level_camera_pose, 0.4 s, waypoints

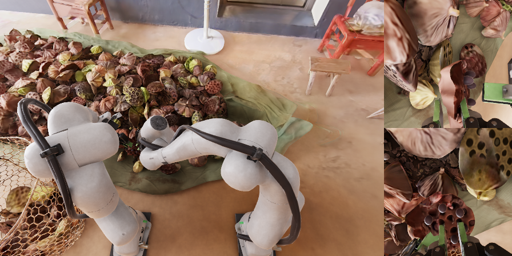R -287 968 506, -45 88 16, 41 36 -84, 18. L -350 988 526, 66 74 -16, 71 -68 -18, 25. Camera 1153, -1 84 54, 100 1 0
R428742377455588516541536416018 L413747381566574484571432482025

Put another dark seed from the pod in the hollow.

R428743372452587513534532412019 L413747381566574484571432482000
